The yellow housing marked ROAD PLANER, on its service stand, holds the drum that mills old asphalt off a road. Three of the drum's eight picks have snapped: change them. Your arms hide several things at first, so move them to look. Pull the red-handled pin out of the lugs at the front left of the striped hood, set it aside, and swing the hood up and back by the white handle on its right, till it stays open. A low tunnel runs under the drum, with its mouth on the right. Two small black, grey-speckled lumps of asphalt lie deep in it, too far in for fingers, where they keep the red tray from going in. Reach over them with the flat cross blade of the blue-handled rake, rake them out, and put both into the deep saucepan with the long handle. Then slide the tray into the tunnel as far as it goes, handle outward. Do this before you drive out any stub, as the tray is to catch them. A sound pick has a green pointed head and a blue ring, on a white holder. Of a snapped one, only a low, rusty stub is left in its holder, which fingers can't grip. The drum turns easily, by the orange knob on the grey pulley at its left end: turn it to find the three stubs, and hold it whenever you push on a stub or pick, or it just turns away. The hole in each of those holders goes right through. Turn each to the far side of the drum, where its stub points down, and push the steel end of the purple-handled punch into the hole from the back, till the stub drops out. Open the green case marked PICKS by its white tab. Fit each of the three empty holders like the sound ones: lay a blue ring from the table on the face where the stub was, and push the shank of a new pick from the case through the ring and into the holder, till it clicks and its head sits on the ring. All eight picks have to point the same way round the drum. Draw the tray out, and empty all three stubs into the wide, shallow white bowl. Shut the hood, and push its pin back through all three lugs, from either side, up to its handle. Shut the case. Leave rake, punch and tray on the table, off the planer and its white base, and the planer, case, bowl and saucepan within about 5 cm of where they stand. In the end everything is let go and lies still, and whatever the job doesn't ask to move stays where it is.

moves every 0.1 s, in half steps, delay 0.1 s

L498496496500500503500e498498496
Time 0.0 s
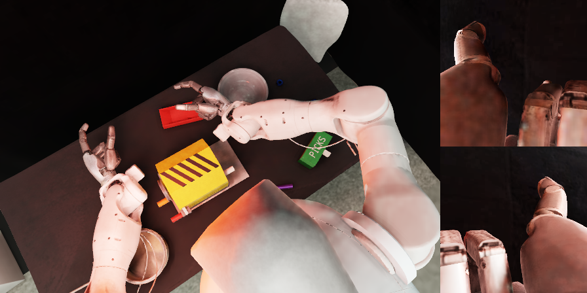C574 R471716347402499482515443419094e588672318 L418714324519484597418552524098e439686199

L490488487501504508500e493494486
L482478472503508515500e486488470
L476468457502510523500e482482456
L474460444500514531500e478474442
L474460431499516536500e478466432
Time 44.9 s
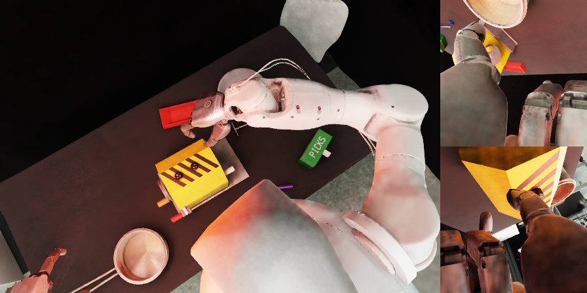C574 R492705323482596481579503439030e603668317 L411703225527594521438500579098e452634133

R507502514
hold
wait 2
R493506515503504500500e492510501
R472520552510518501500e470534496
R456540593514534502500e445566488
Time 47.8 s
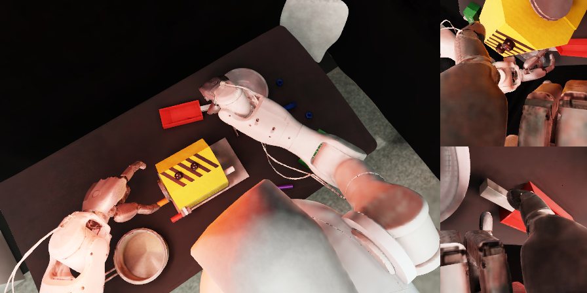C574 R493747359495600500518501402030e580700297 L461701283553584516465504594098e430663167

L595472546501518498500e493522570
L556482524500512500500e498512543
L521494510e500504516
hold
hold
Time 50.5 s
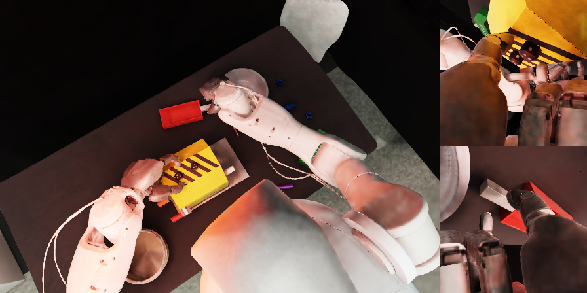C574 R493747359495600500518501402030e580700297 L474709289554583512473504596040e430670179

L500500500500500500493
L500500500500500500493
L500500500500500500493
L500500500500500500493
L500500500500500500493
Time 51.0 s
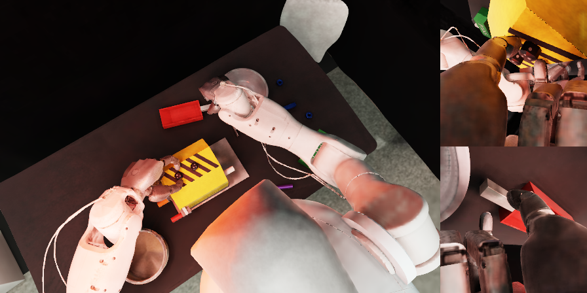C574 R493747359495600500518501402030e580700297 L474709289554583512473504596024e430670179

L500500500500500500493
L500500500500500500493
L500500500500500500493
L500500500500500500495
L500500500500500500495
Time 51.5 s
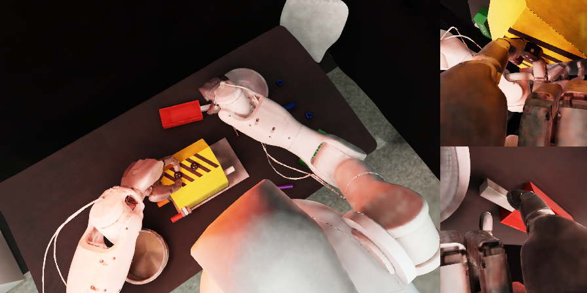C574 R493747359495600500518501402030e580700297 L474709289554583512473504596019e430670179

L500488500500500500507
L500476500
L500484500
L500484500
L501476498
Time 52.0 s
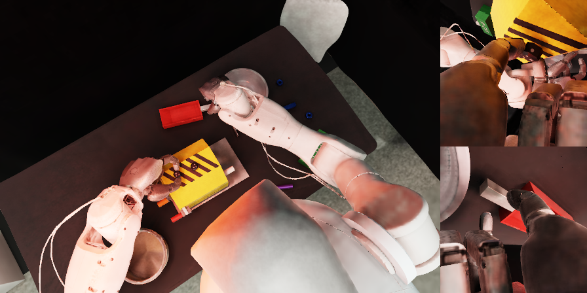C574 R493747359495600500518501402030e580700297 L474705289554583512473504596019e429669179

L498484499
L498496499
hold
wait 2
L492496488502504507500e501498490
L471494463507514526500e503490466
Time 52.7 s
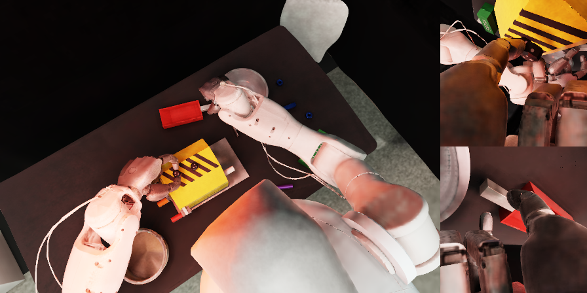C574 R493747359495600500518501402030e580700297 L473702288552585512474502597019e429668177

L457496443507520542500e503484450
L462498452503514537500e503486459
L484500479501506514500e503494481
L498500496
hold
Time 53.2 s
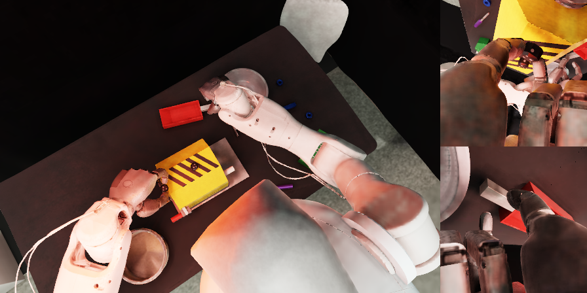C574 R493747359495600500518501402030e580700297 L466702279533594511485494599019e430665169

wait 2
L492510494500500503500e501498493
L473532480502498507500e506494471
L451558456503498513500e512488448
L437580429502502520500e519478430
L436590402499508526500e523464423
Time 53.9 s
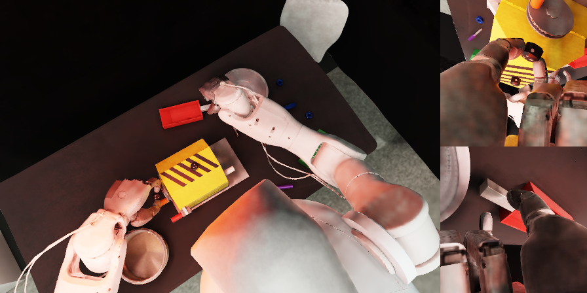C574 R493747359495600500518501402030e580700297 L457713270523597513486490599019e433662161

L441592380494516526500e526452425
L452584368488524527500e527446437
L463568373487526525500e525448448
L475546396487522518500e521456463
L488526433491514508500e513470482
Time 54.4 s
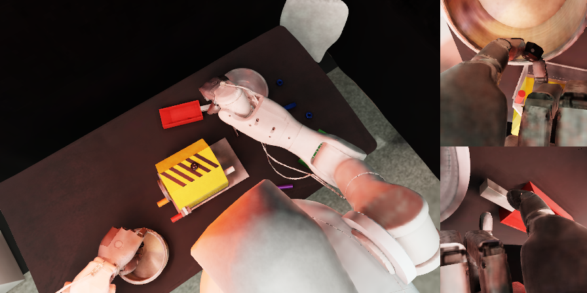C574 R493747359495600500518501402030e580700297 L445733238501600502509498600019e438651146

L496510473496506502500e504486495
L500504494
hold
hold
hold
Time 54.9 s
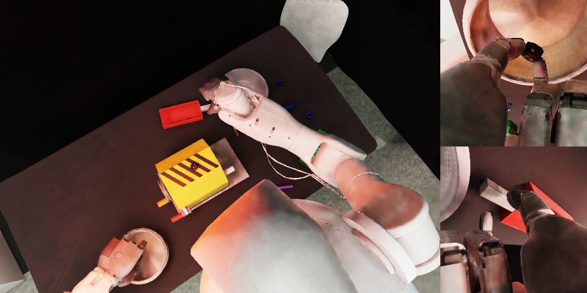C574 R493747359495600500518501402030e580700297 L445734235500600500511500599019e439649144

L501512498
L500524500
L500522500
L500522500
L498526499
L500524500
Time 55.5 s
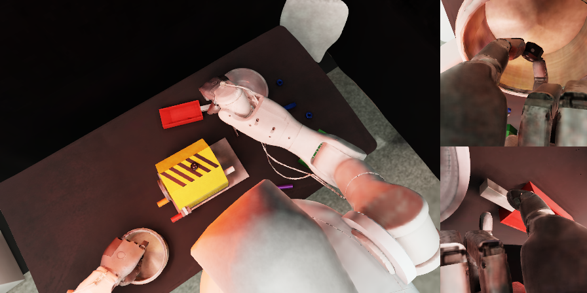C574 R493747359495600500518501402030e580700297 L444741235500600500511500599019e439651146

L500524500
L500526500
L500524500
L500524500
L502524501
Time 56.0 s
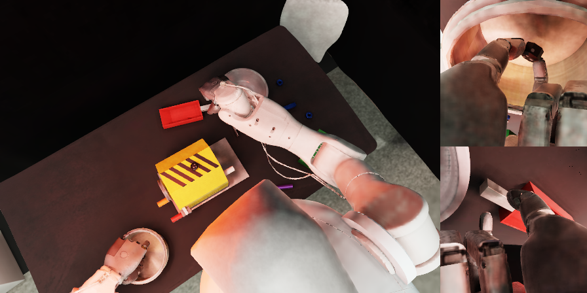C574 R493747359495600500518501402030e580700297 L444747234500600500511500599019e438655147

L502514501500500500516
L500504500500500500516
L500500500502498501508
hold
hold
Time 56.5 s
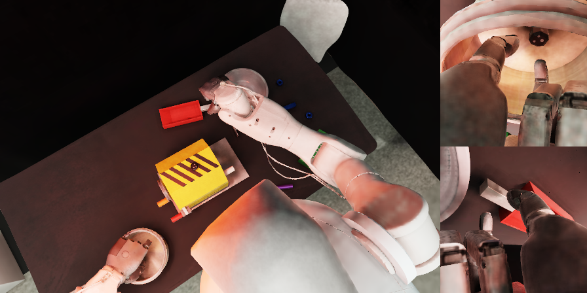C574 R493747359495600500518501402030e580700297 L444749235500600500511500599030e438656148

hold
hold
L500488500
L500476500
L497472500
L497484500
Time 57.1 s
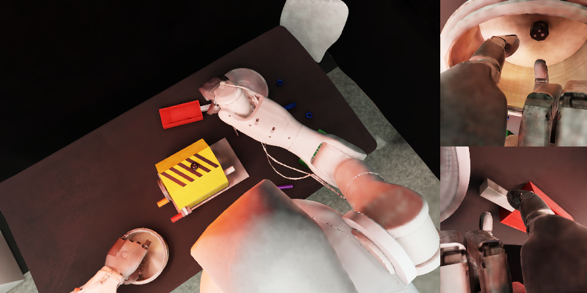C574 R493747359495600500518501402030e580700297 L444745235500600500511500599030e438654147

L500484500
L500474500
L500472500
L500476500
L498476499
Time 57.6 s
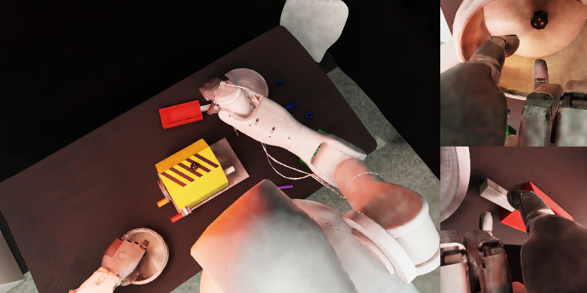C574 R493747359495600500518501402030e580700297 L444739235500600500511500599030e439650145

L500474500
L500472500
L498482499
L498496499
hold
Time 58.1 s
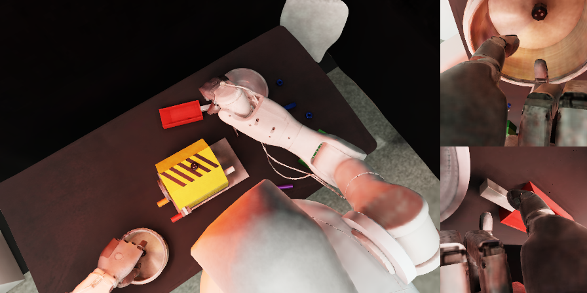C574 R493747359495600500518501402030e580700297 L444734235500600500511500599030e439649145

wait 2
L502490528503496497500e494514508
L511460590512486489500e482540527
L523420653521476481500e471562554
L542388677521476475500e463568581
L560374662515486476500e463556597
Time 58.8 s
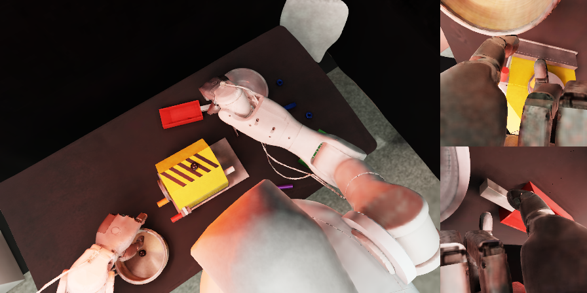C574 R493747359495600500518501402030e580700297 L450719263512598513494488599030e435658154

L563384624510496482500e471534593
L546424570506500490500e483516561
L518470525e494504523
L502494504
hold
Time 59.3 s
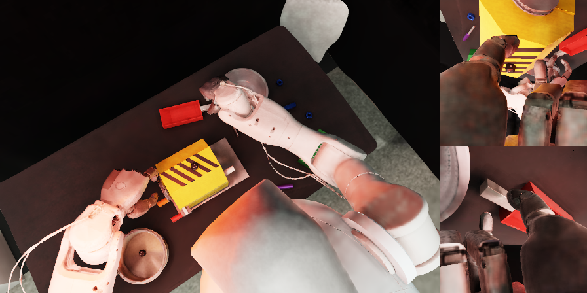C574 R493747359495600500518501402030e580700297 L459702280521596518491484598030e430665170

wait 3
L514500512497498495500e497506516
L549500541493496484500e493520555
L590500567488498474500e492530593
L614502570482500475500e499528614
L610502556480504480500e507520607
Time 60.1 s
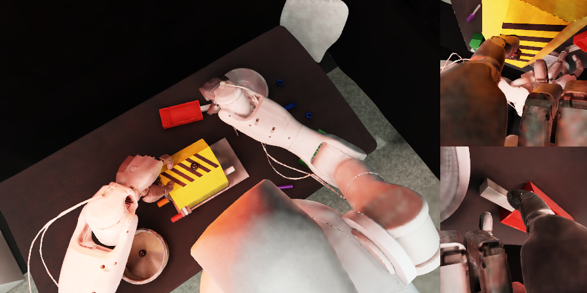C574 R493747359495600500518501402030e580700297 L475703292536593509487496599030e429668182

L575500532485504490500e508512572
L531498510494502498500e504504529
L506500502
hold
hold
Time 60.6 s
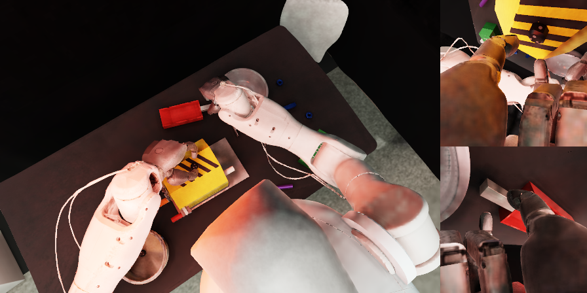C574 R493747359495600500518501402030e580700297 L485703296540591502489503599030e430671195

hold
L498510499
L498518499
L498514499
L500512500
L500516500
L500510500
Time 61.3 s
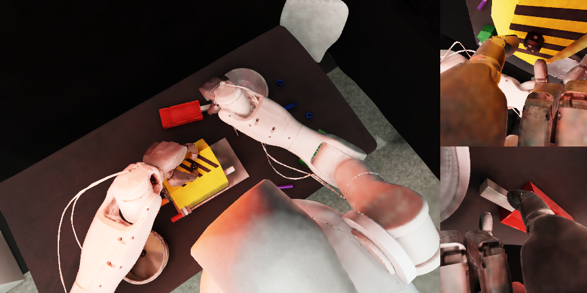C574 R493747359495600500518501402030e580700297 L485707295540592502489503599030e430672194

L500510500
L500512500
L501510498
L500504500500500500495
L500502500500500500495
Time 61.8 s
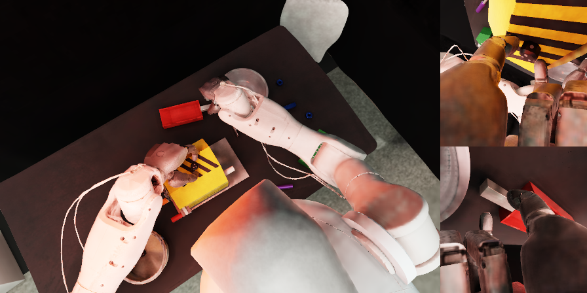C574 R493747359495600500518501402030e580700297 L485709295540592502489503599030e431672194

L500500500500500500493
L500500500500500500493
L500500500500500500493
L500500500500500500493
L500500500500500500493
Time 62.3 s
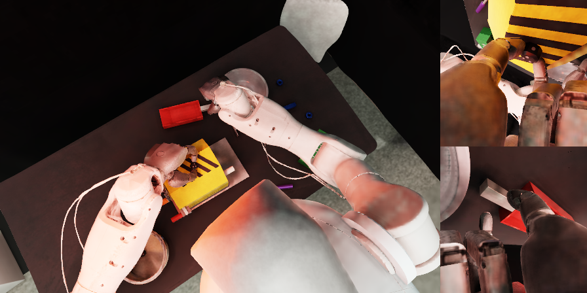C574 R493747359495600500518501402030e580700297 L485709295540592502489503599020e431672194

L500500500500500500495
L500500500500500500495
L500488500500500500507
L500476500
L499484502
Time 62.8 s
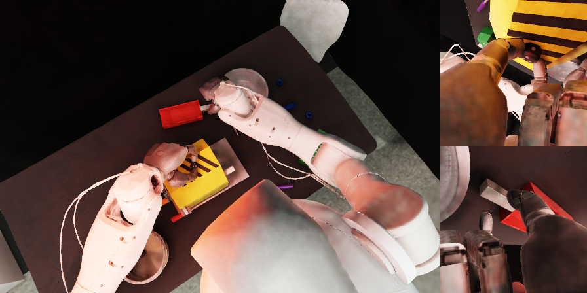C574 R493747359495600500518501402030e580700297 L485706295540591502489503599020e430672194

L500484500
L500476500
L499482502
L500494500
hold
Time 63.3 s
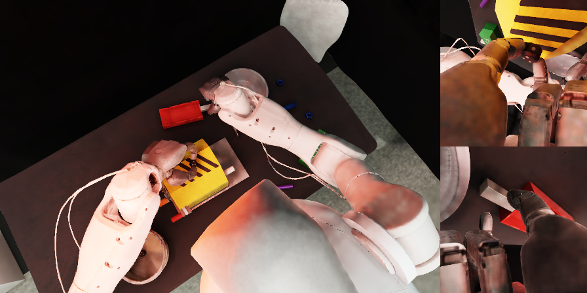C574 R493747359495600500518501402030e580700297 L485703295540592502489503599020e430670192

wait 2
L475492489506500505500e495492475
L426470461520504517500e488474424
L397458437528508526500e490460387
L418470442518506523500e498466409
L466488472505502509500e501484462
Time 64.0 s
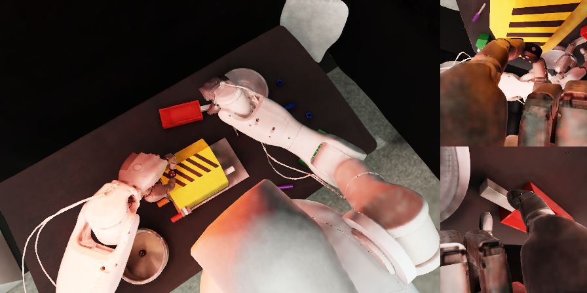C574 R493747359495600500518501402030e580700297 L468696285527595514494487599019e428665179

L495498496
hold
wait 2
L490512494502498501500e503500487
L463544472502496504500e509500458
L438584437499496510500e517494423
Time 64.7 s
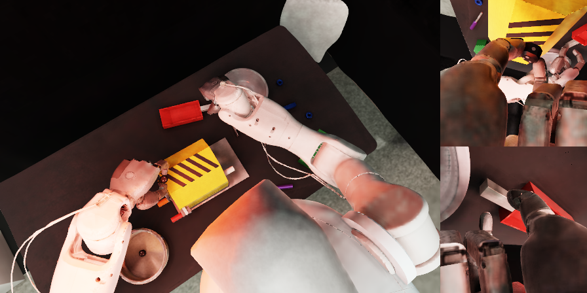C574 R493747359495600500518501402030e580700297 L464700282524596516493485599019e430662170

L423610399496498517500e527482403
L424622366491506524500e534464398
L438618344485514524500e536446407
L456596338481520523500e535436425
L471568361482520519500e528442448
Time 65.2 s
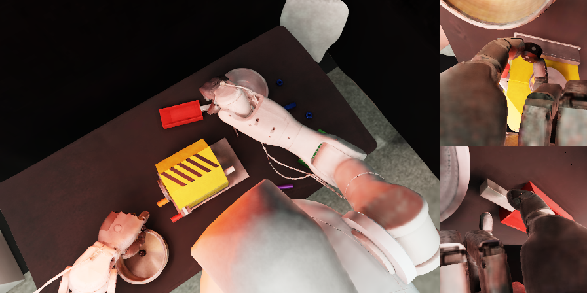C574 R493747359495600500518501402030e580700297 L447730246505600505505495600019e436655150

L484536413488512511500e518462473
L496514465495506503500e505482491
L501504493
hold
hold
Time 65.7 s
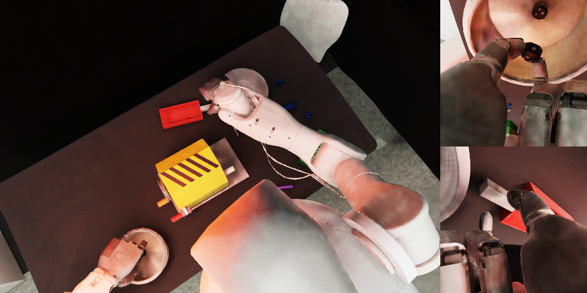C574 R493747359495600500518501402030e580700297 L445734235500600500511500599019e440649144

hold
L504510498
L505522497
L505524497
L505524497
L505526497
